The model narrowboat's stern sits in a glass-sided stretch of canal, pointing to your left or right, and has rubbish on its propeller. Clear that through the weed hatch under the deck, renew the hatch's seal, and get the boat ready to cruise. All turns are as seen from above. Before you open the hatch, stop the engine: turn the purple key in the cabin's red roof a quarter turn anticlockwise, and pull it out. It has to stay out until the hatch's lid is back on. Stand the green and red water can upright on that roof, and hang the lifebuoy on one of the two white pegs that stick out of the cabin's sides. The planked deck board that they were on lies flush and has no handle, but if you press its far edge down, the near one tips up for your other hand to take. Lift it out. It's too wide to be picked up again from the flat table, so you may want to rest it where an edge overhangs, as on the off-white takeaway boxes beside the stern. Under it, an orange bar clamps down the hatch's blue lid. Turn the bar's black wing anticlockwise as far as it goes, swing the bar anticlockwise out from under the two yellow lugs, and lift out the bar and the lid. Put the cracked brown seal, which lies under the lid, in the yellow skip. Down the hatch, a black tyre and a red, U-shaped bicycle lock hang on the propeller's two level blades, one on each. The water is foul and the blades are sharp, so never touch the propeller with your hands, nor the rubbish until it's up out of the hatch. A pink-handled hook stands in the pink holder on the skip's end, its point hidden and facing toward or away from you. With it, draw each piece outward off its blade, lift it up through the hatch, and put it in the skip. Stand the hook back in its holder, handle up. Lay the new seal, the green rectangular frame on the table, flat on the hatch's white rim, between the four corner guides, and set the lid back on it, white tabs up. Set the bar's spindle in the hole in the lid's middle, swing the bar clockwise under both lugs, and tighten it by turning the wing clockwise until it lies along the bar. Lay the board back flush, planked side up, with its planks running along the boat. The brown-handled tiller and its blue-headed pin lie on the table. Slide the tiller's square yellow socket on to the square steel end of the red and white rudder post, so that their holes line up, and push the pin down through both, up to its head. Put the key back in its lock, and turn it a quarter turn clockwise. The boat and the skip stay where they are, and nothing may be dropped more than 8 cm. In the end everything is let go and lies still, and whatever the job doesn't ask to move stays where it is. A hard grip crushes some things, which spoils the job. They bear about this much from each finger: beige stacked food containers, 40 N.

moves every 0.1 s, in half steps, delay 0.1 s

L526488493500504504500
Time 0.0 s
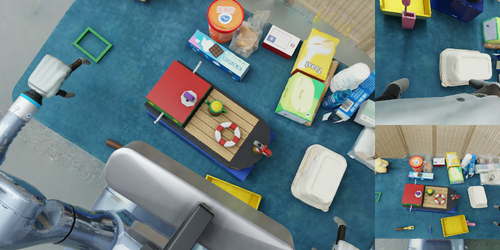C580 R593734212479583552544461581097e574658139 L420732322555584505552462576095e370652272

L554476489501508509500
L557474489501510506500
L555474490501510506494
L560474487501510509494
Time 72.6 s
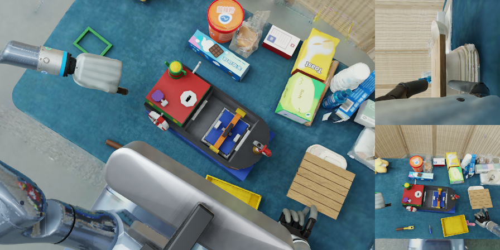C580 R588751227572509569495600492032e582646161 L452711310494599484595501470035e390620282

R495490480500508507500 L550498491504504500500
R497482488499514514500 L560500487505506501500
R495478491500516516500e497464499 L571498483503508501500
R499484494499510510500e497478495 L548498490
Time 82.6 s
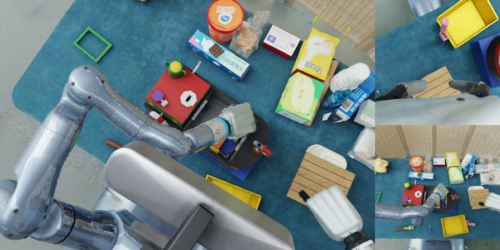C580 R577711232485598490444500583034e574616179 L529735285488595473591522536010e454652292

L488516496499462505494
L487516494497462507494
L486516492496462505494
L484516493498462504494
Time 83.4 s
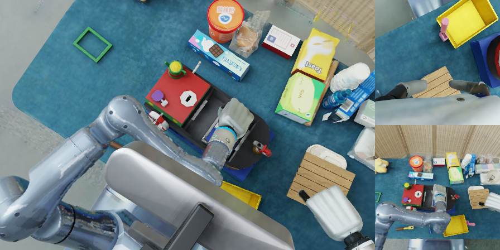C580 R577711232485598490444500583034e574616179 L529735285506595470556521580010e471658278

L487516494497462507494
L489514493496462505494
L488514491496478505494
L486514492496492505494
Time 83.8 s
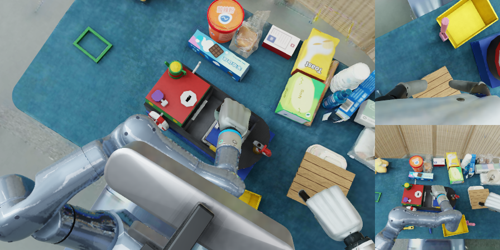C580 R577711232485598490444500583034e574616179 L529735285511595472539521589010e476659272

L486514492496498505494
L486514492496498505494
L486514492496498505494
L486514492496498505494
L486514492495498503494
L486514492495498503494
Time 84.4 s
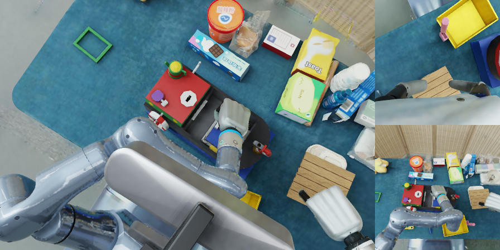C580 R577711232485598490444500583034e574616179 L529735285512595472539521590010e476659271

L488514491496500505494
L488514491496500505494
L488514491496498505494
L488514491496498505494
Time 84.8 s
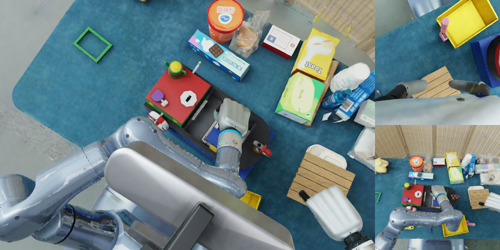C580 R577711232485598490444500583035e574616179 L529735285512595472539521590010e476659271

L488514491496500505494
L486514492496500505494
L486514492496500505494
L490506495496500505494
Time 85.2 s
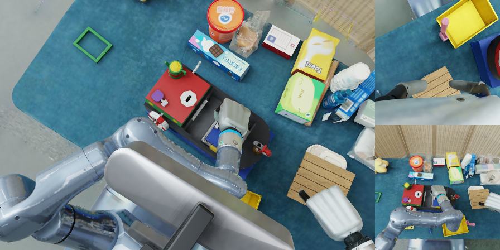C580 R577711232485598490444500583035e574616179 L529735285512595472539521590010e476659271

L492500498496498505494
L492492498495498503494
L495484499
L498466501
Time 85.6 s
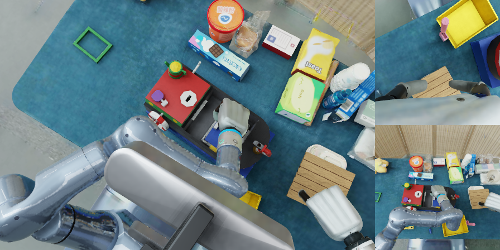C580 R577711232485598490444500583035e574616179 L528733285510595470538524589010e476657272

L498454501
L500444500
L498438501
L500460500
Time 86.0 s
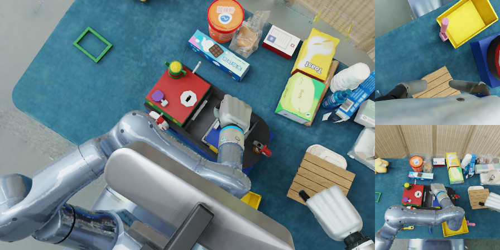C580 R577711232485598490444500583035e574616179 L528723285510595470538524589010e476652273

L499488498
L498500497
hold
hold
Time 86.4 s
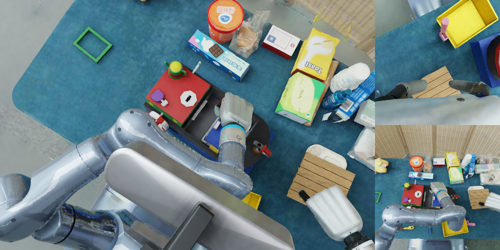C580 R577711232485598490444500583035e574616179 L528721285510595470538524589010e474649275

L472488508500504500494
L447474516500510500494
L447474525500508500494
L449474524500508500494
L442472523499510498494
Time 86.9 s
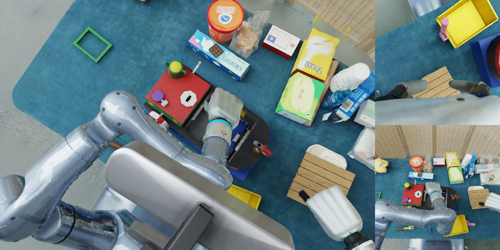C580 R577711232485598490444500583035e574616179 L519717287507595469546524586010e467646283

L435470528501508497494
L460482519
L461480517500506500494
L448474518500512500494
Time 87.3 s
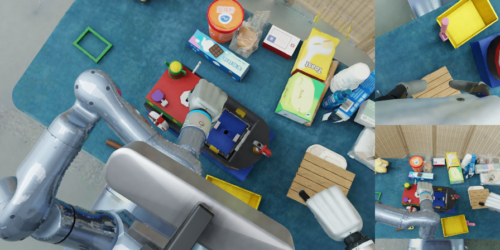C580 R577711232485598490444500583035e574616179 L509712291506595469551524582010e456642290

L437468527500510500494
L463482515
L463482515499506498494
L448474515499512498494
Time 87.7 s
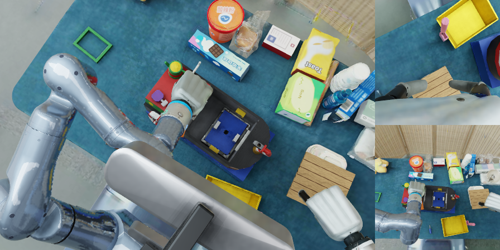C580 R577711232485598490444500583035e574616179 L499707294504595468557524579010e444638295

L437468527501510497494
L463482515499506498494
L460484515495506503494
L447476516491510505494
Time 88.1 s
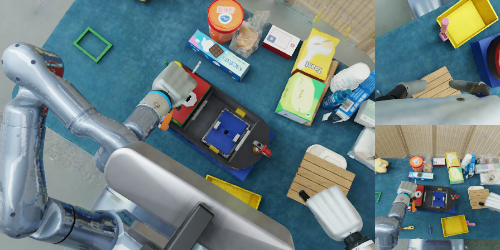C580 R577711232485598490444500583035e574616179 L489702297501594467563525574010e428633297

L436472525490508506494
L462484514493504504494
L461494512492508498494e414482477
L445500517489518497494e373486460
